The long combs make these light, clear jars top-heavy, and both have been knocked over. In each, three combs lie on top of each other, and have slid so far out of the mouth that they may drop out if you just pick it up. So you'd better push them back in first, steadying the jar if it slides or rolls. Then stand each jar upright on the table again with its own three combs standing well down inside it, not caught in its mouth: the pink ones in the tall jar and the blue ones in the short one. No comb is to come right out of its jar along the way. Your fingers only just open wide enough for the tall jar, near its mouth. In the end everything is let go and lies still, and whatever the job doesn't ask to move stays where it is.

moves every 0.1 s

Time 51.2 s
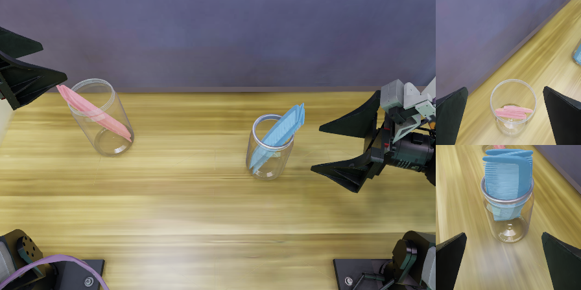C558 R544612319406511533534503594086 L436582341575514564565499424087

R501499502
hold
hold
hold
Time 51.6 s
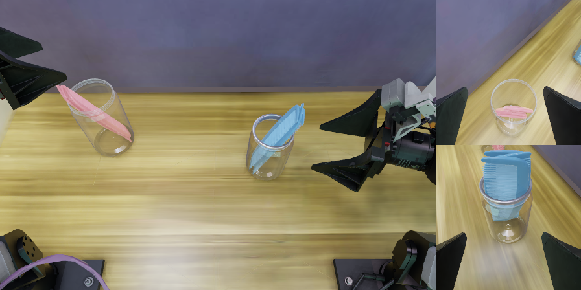C558 R544612319406510533534503594086 L436582341575514564565499424087

hold
hold
hold
hold
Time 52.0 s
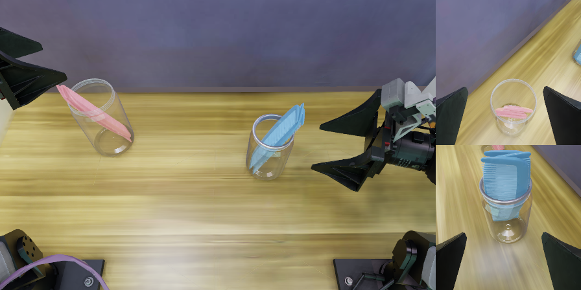C558 R544612319406510533534503594086 L436582341575515564565499424087

hold
hold
hold
hold
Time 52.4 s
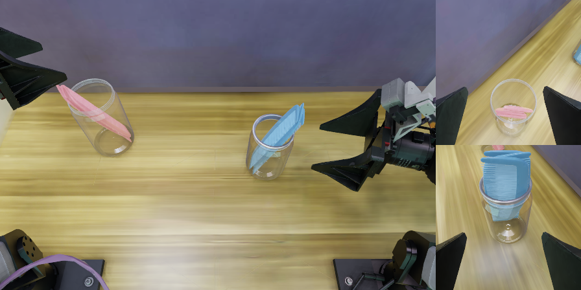C558 R544612319406510533534503594086 L436582341575515564565499424087

hold
hold
hold
hold
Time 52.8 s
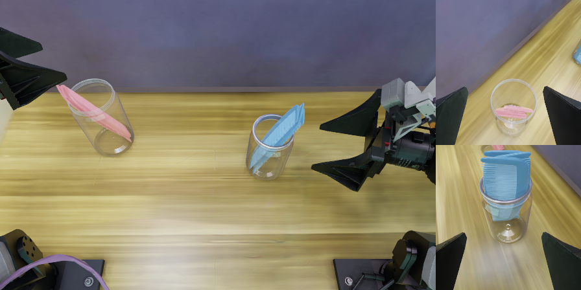C558 R544612319406510533534503594086 L436582341575515564565499424087

done
